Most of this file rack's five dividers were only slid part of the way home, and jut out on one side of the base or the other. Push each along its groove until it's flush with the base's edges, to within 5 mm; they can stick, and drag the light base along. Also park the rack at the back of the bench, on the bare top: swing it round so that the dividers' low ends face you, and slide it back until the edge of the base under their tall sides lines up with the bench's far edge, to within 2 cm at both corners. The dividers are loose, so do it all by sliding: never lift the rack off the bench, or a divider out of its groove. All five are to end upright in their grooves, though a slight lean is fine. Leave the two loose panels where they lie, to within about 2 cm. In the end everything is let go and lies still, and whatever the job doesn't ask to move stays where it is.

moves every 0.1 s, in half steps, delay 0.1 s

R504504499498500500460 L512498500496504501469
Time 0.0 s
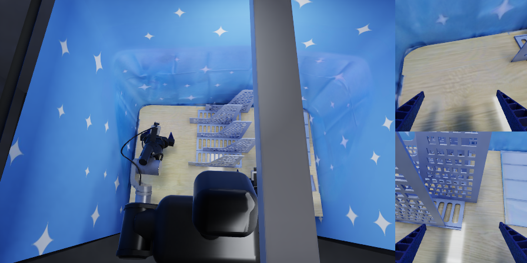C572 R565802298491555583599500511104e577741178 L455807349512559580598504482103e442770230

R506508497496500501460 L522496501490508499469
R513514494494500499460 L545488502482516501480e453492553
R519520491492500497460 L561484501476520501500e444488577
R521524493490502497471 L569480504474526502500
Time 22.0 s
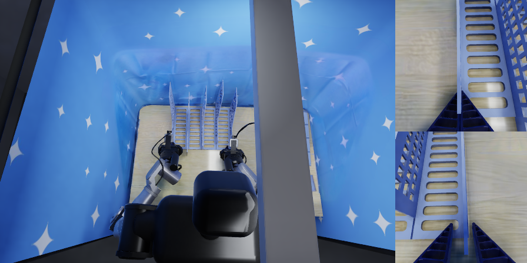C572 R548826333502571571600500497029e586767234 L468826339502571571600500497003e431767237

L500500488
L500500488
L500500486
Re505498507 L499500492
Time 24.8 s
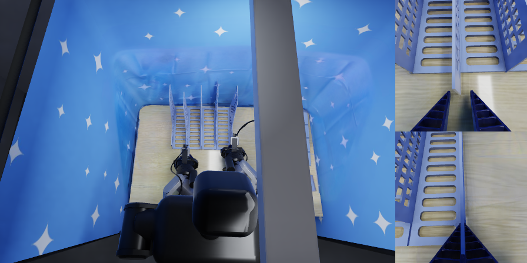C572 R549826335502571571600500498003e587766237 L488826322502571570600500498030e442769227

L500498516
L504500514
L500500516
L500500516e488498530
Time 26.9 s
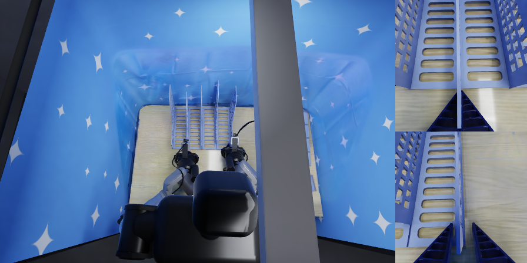C572 R550825335502570571600500497029e587766236 L489826328501571571600500498003e438770238

R495500434 L499500520
R465502442 L501500532
R438500462 L500502540
R442500478 L500502530
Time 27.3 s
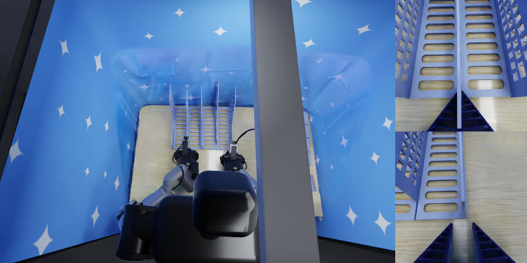C572 R546825325503570571600499497029e586767229 L489826333501571571600500498003e438769243

R444504492 L499500520e494494527
R436504501 L498500516e490494528
R426500505 L498500516
R452504521 L499502508
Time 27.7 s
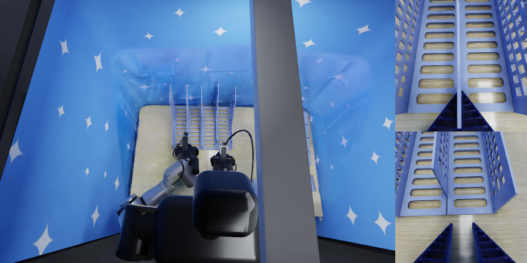C572 R534824325502570571600500497029e578769231 L489826337502571571600500498003e438769248

R471506536e492500560
R486504546e506496568
R497502547
R500504540 Le490496512
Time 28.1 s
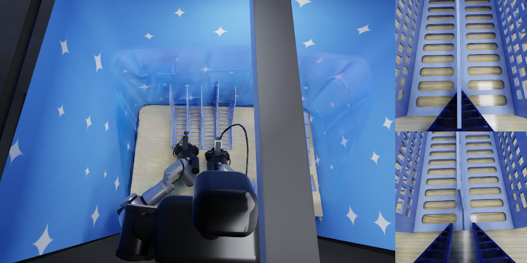C572 R529825332502570571600500497029e575769240 L489826338501571571600500498003e437768249

R499504535 Le490494514
R496504527e508490541
R496502515e515490536
R500502512
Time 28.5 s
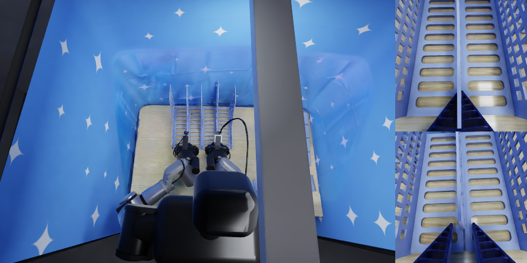C572 R529825339502570571600500497029e575768247 L489826338501571571600500498003e437768251

R497504510
R498504512
R498502512
R495502509e510490525
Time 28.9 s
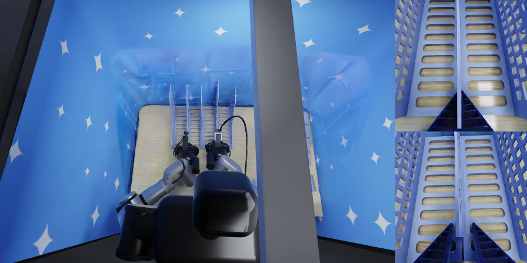C572 R530825341502570571600500497029e576767251 L489826338501571571600500498003e436768251

R495502509e512488529
R499502510
R499504504 Le491496509
R498504500 Le491496509
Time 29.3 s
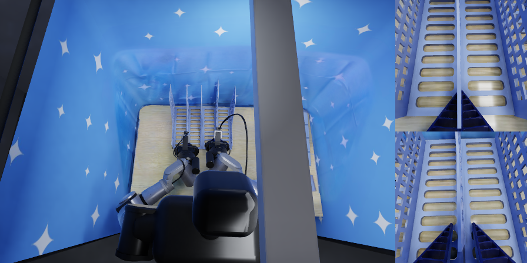C572 R529825344502570571600500497029e577765255 L489826338501571571600500498003e436768251

R498504498
R498502498
R498502498
R498502498
hold
R500502498500498500470 L500500500500500500529
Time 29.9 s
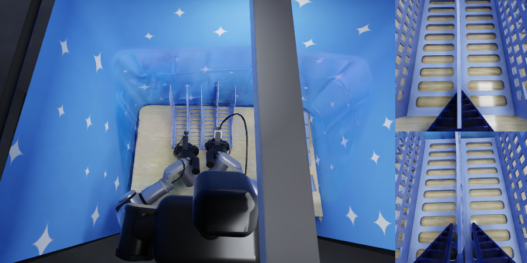C572 R529826344502570571600500497029e577765255 L489826338501571571600500498003e436767252

R504502499500498500470 L500500500500500500529
R506502497498500500484 L503496493502502500521
R502500498 L504496485502504498500
R503502490e511496507 L503498467500506498500
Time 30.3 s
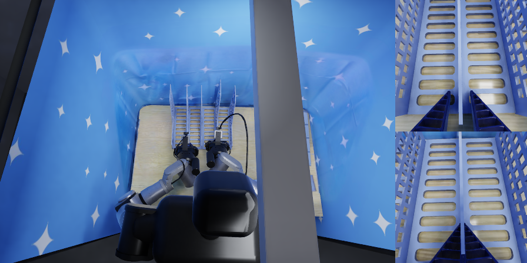C572 R529825344501571571600500498003e578765255 L488826337501571571600501498030e435767251

R502502486e515496504 L502496459500506500500
R502502488 L503496467
R502502484 L502496473500504500500
R501502480 L501496476502506500500
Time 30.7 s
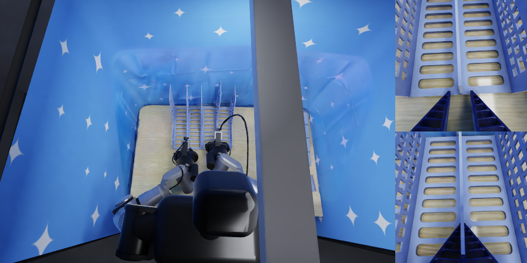C572 R529825342501571571600500498003e579765255 L489826330504571570600501494030e432767247

R501502480 L501498478
R502502484 L504498483
R502502488 L504496487500502498500
R501502490 L503496490
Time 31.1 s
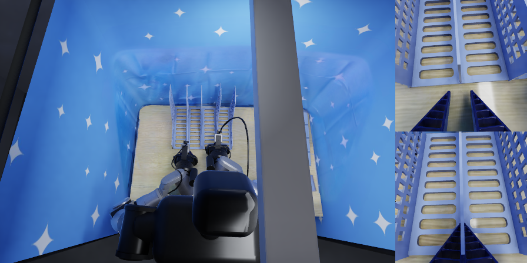C572 R529826339501571571600500498003e580765254 L488826326505571571600501492030e430767244

R500502488e510496503 L501498494
R502502486e510496503 L502498498
R502502486
R501502490 L504496501
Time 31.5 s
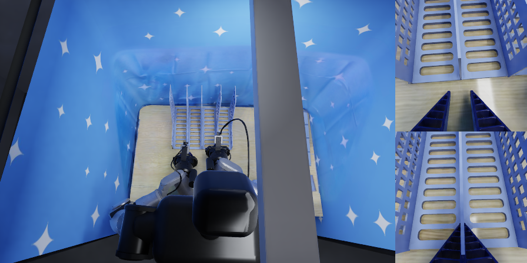C572 R529826337501571571600500498003e582765254 L488826325506571570600500492030e429766243

R501502494 L502496502
R501502496
R501502496
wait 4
R500500498500500500528 L500500500500502500471
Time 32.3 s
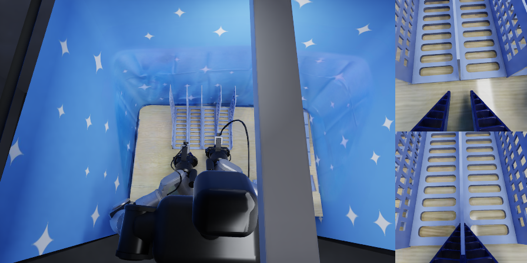C572 R529826336501571571600500498003e582765253 L489825325506571570600500492030e429766243

R500500500500500500528 L500500500500502500471
R500500502500500500520 L500500500500500500483
hold
hold
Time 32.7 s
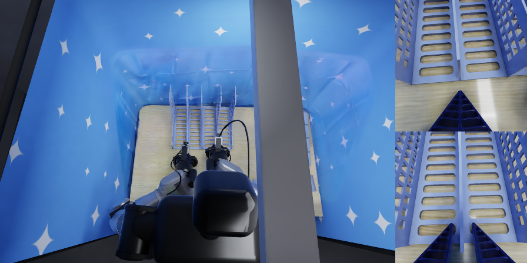C572 R530826335502571570600500498029e582765253 L489825325506571571600500491000e429766243

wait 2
R499494490
R499492478
R499488452 L512502498
R501482435 L524504497500504500500
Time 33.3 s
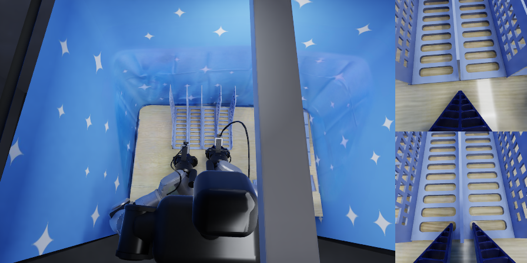C572 R530824333502571571600500498029e583765251 L489825325506571571600500491000e430767243

R522478442500494500500 L546506493500508500500
R544474457500488500500 L558508494500510500500
R539482474500492500500 L546506493500508500500
R536480483500492502500 L542506496500506500500
